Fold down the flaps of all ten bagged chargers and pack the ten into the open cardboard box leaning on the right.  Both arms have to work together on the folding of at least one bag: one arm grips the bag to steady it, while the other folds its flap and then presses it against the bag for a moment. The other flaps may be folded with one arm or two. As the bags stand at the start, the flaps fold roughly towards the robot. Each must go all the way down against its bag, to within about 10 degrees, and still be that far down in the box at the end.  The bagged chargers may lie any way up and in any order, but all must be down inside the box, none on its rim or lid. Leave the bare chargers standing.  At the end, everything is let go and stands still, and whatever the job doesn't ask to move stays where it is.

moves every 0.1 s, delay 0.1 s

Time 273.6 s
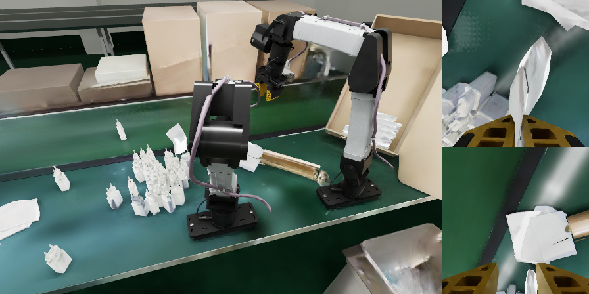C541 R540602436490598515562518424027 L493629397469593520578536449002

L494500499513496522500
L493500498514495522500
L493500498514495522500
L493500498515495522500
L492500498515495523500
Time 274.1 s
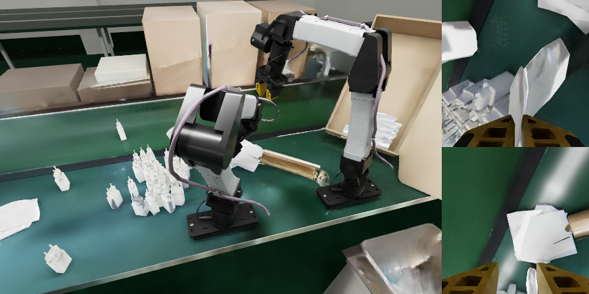C541 R540602436490598515562518424027 L494629397448578535564563455002

L491500499515495524500
L492501499515495523500
L492500498511496517500
L492500498508496510500
L494500498504497504500
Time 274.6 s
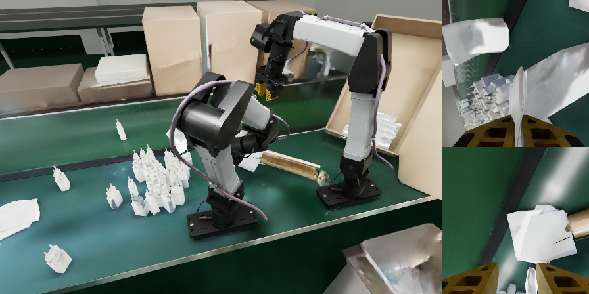C541 R540602436490598515562518424027 L494629397430556544546583468002

L495500498502499503500
L496500498501499504500
L496500498501500504500
L497500499
L498500499
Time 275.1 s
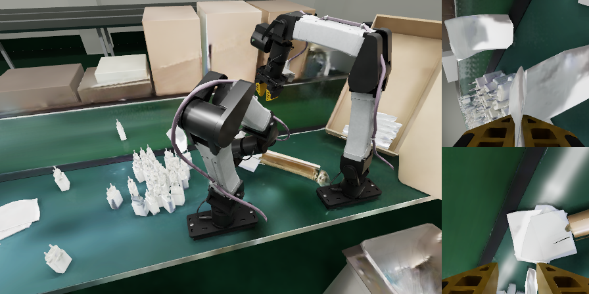C541 R540602436490598515562518424027 L493629396428553545545585472002

hold
hold
hold
L502499499
L505499497
L505499498
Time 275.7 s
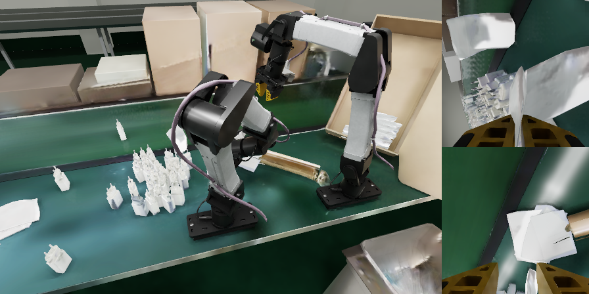C541 R540602436490598515562518424027 L493629396427552545543586471002

L504499500
L503499502501498498518
L503499502500499498518
L503498502501499497512
L503498503501499497500
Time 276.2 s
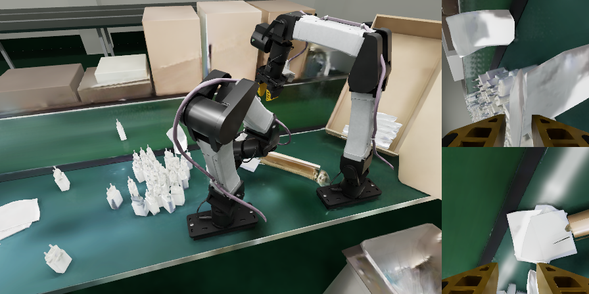C541 R540602436490598515562518424027 L493630395426551545541586471018

L503498503501499497500
L503498503501499497500
L507495500
L511492496
L518489493
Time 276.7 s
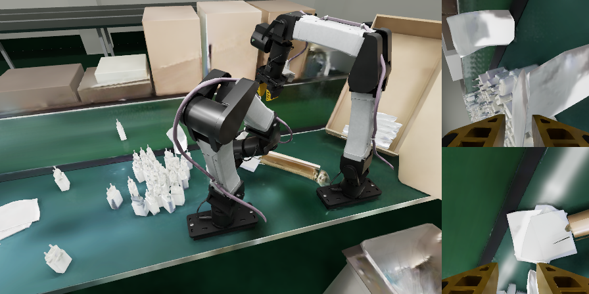C541 R540602436490598515562518424027 L494628395426552544542586470018

L522487491503499497500
L514478493504498496500
L503470496505497495500
L499477499505497495500
L491477500503498495500
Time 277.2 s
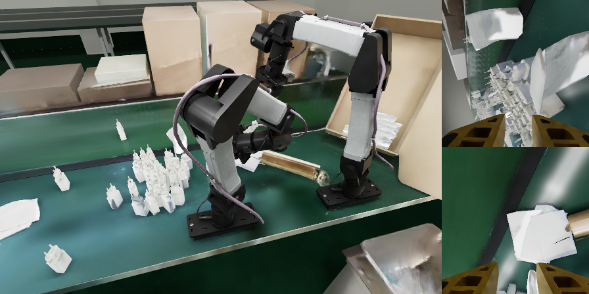C541 R540602436490598515562518424027 L499619391427552544542586469018

L482476499500497496500
L475474499498497495512
L473476499496499495512
L471481498493500495506
L471484498491501495500
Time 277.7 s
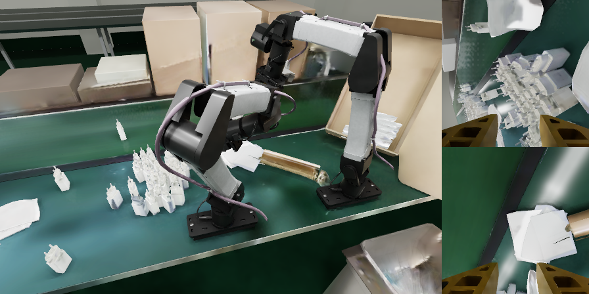C541 R540602436490598515562518424027 L490609391429557540553582478030

L470486498490502495500
L471488497489503495500
R489501490499498500500 L470490497488504495500
R477502481 L471492498488505494500
R479502483 L482496499490507495500
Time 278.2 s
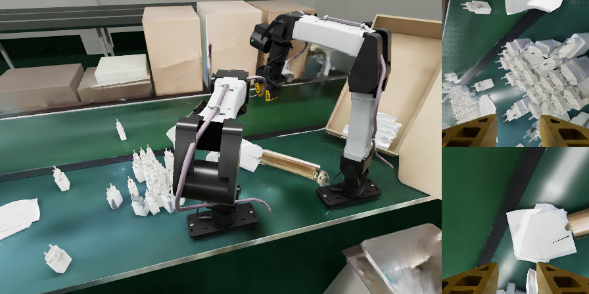C541 R538602434490598515564518425027 L475603389431566531563575481030

R477505483499498499500 L486498500491508495500
R476506482499497498500 L484497501493507494500
R471508478499495498500 L480495502495505494500
R469510477499494498500 L476495502495505493500
R469511478499495498500 L472496502494504491500
